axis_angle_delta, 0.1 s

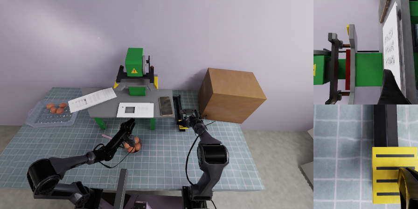R 416 -288 86, 47 1 -88, 2 -100 0, 0. L 343 57 212, 86 -52 0, 0 1 -100, 33. Camera -69 -65 893, 63 -2 -78, 0 -100 3

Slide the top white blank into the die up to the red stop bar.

right position: 0.0 0.0 0.0; rotation: 0.54 0.13 -0.83 0.1
left position: -0.4 0.2 0.0; rotation: -0.31 -0.05 0.95 0.4; gripper: 3.4
